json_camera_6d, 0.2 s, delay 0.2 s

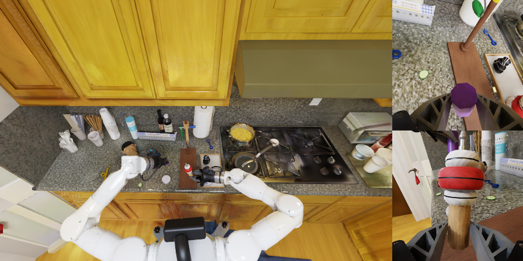R -32 289 1097, -94 2 35, 28 -56 78, 23. L -191 197 1064, 45 9 89, 89 -7 -44, 25. Camera 1111, -1 -68 -74
{"right": {"position": [-0.032, 0.289, 1.097], "rotation": [-0.212, -0.831, -0.515, 0.276, -0.556, 0.784], "gripper": 0.023}, "left": {"position": [-0.191, 0.197, 1.064], "rotation": [-0.021, -0.994, 0.107, 0.895, -0.066, -0.441], "gripper": 0.025}}

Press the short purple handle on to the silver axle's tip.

{"right": {"position": [-0.032, 0.289, 1.096], "rotation": [-0.212, -0.831, -0.515, 0.275, -0.556, 0.784], "gripper": 0.000}, "left": {"position": [-0.100, 0.187, 1.041], "rotation": [0.074, -0.992, 0.103, 0.820, 0.001, -0.573], "gripper": 0.000}}
